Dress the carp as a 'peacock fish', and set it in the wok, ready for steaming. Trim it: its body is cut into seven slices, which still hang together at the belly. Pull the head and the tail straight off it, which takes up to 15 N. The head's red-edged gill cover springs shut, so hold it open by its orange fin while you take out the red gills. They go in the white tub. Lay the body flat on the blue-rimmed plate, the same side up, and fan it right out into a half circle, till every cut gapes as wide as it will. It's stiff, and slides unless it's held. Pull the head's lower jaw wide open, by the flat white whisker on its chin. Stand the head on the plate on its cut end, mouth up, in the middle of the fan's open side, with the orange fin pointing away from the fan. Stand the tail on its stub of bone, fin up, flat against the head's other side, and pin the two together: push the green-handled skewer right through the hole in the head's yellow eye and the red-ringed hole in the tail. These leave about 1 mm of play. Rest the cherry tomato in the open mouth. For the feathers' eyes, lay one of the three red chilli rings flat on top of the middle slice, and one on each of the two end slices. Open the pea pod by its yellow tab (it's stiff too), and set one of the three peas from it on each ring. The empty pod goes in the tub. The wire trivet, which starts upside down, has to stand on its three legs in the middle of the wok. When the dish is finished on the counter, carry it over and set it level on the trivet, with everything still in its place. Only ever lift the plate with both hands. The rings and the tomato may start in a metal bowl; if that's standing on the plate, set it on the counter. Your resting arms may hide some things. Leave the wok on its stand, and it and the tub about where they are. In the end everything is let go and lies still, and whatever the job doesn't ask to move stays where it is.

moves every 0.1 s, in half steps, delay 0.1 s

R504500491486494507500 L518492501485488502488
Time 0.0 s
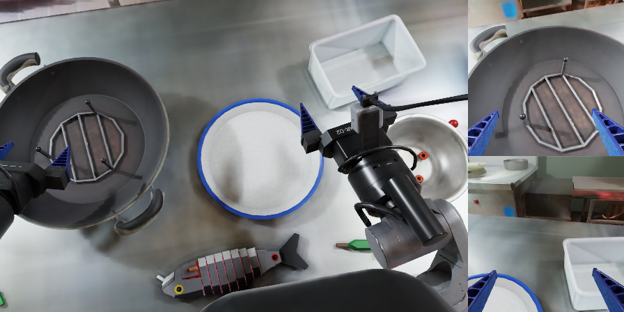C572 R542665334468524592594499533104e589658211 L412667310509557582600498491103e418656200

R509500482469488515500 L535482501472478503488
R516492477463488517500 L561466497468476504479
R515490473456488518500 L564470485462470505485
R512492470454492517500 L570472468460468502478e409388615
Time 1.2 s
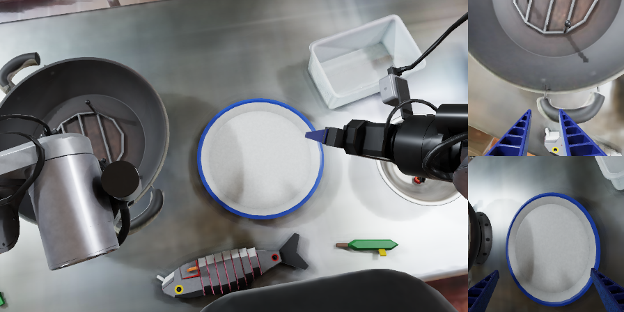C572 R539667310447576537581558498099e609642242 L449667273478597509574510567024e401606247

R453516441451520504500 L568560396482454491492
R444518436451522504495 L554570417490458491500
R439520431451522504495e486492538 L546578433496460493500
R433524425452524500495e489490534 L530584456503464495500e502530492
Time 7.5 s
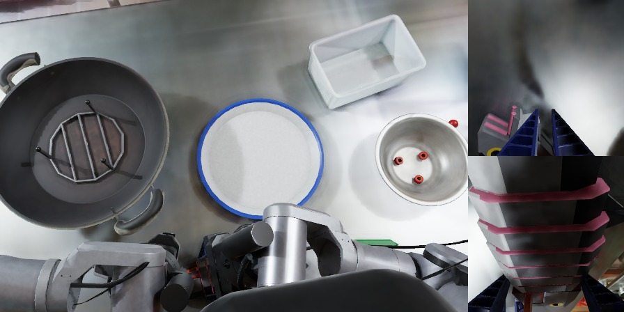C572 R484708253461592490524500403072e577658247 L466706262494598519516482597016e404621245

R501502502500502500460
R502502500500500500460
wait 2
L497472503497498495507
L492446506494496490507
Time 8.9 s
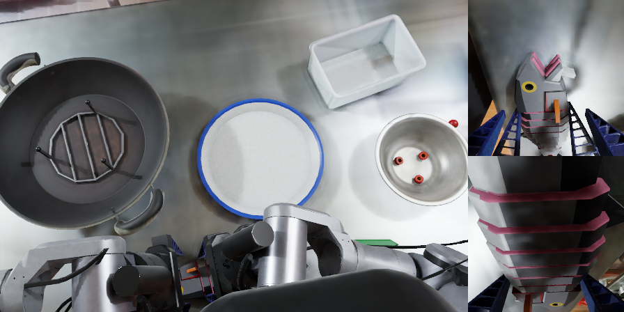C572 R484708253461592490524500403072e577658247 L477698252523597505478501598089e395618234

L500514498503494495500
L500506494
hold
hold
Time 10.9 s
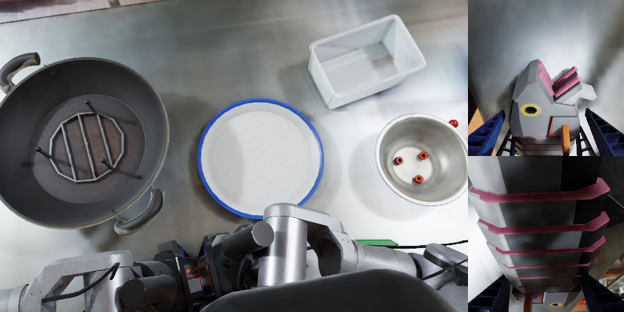C572 R484708253461592490524500403072e577658247 L479708252525597507472500596083e397625230

L502500500500500500460
L502500500500500500460
L502500500500500500460
L502500500500500500460
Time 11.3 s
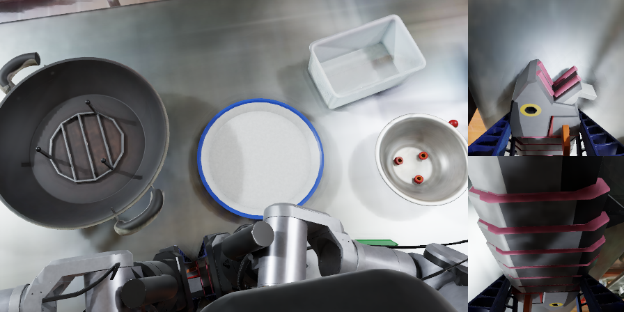C572 R484708253461592490524500403072e577658247 L479708252524597507473500596068e397625230

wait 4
L488500497
L479500495
L469498492
L465500491
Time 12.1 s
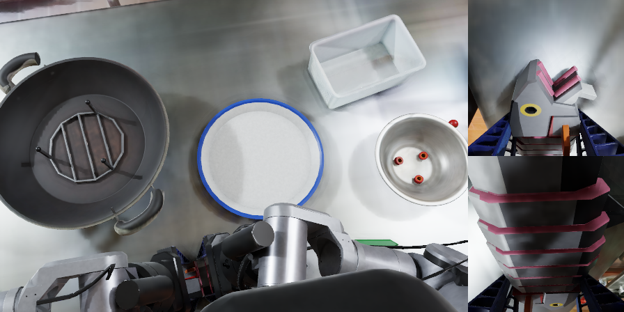C572 R484708253461591490524500403072e577658247 L477708251525597507473500596068e395624229

L483498494
L488498497
L486498498
L486500498
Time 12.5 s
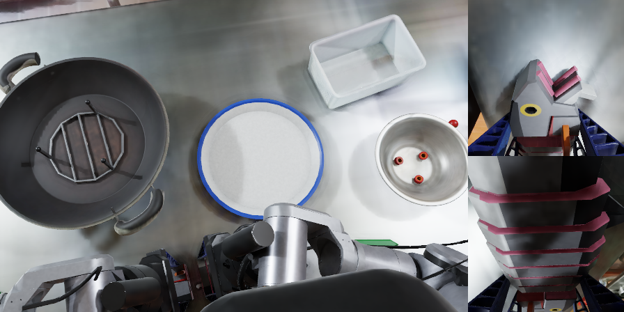C572 R484708253461592490524500403072e577658247 L472708250524597507473500596068e393620226

L488500499
L487498501
L485498500
L487498501
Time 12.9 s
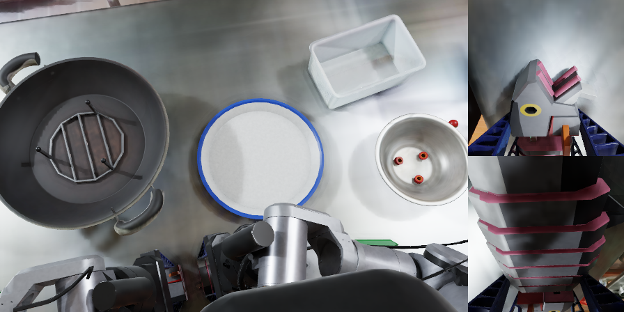C572 R484708253461592490524500403072e577658247 L470708250525597507473500596068e391618224

L494500500
hold
hold
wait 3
R500500500500500500519 L500498502500500500522
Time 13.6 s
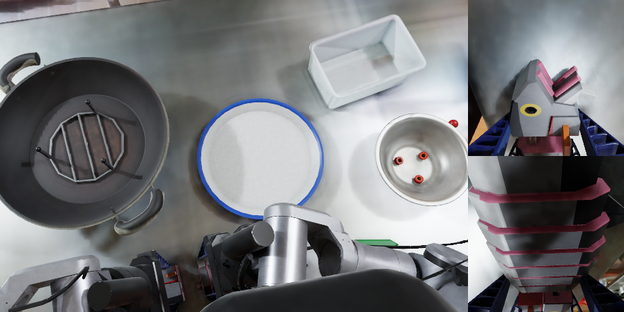C572 R484708253461592490524500403072e577658247 L469708250525597507473500596068e391617223

R500500500500500500519 L500498502500500500522
R498500500500500500516 L500500502500500500519
R496498499
R496498499
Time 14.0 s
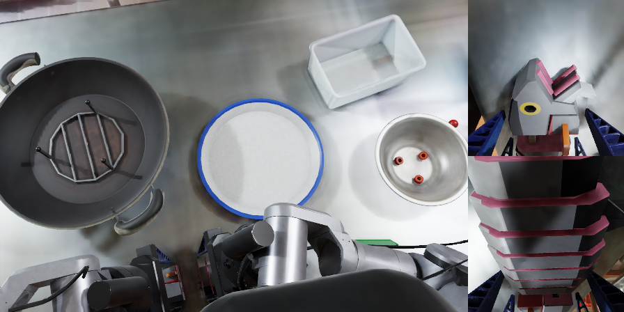C572 R484708253462592490524500403089e577658247 L469708250525597507473500596089e390616223

R496496499
R496498499
R508466502 L490474498
R517436504 L481448493
R537434516502500499490 L500442500499508506500
R553448518503500495490 L524448504493516511500
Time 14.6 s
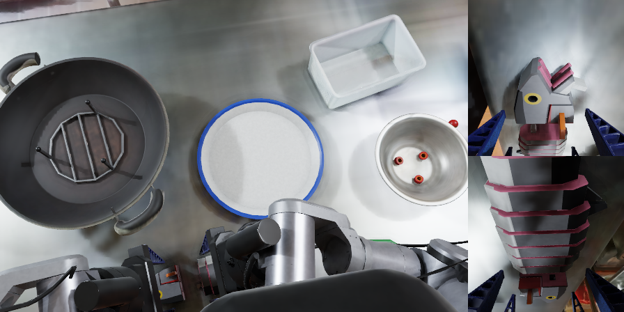C572 R487700253462592489524499403087e579657249 L466702249523597505473501596089e390613225

R578478524504502491479 L564468514493516513505
R594502528504502491485e582462511 L589490523492514515505
R610502530503500488479e597450508 L611504518491510512506e620590613
R613486533503500488486 L615508519493504513500e635580594
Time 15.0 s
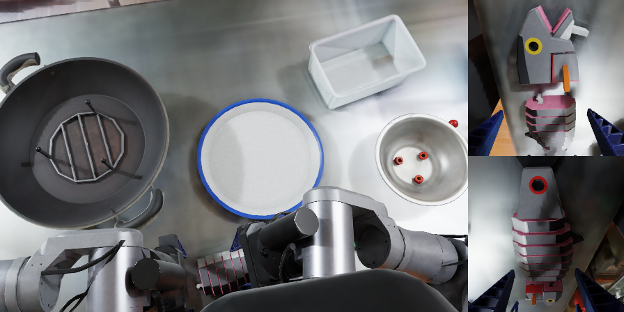C572 R506697258469595491524499403061e592650251 L482697252513599496483506598094e406621244

R596480529504500493491 L592490519497494512505
R579484522504502493500 L560474524503488513500
R544510513501502494500e535470499 L528500520509492515500
R519536507501500494500e515488500 L512532511511496513500e545496526
